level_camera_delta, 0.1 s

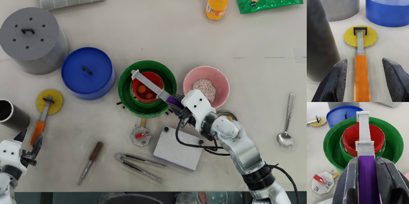R 51 782 239, -71 38 59, 63 0 77, 20. L -330 871 171, 23 36 90, 97 2 -26, 39. Camera 923, 0 96 29, 100 0 0

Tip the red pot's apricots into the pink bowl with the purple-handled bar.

R499492501502499502480 L500500500500500500501
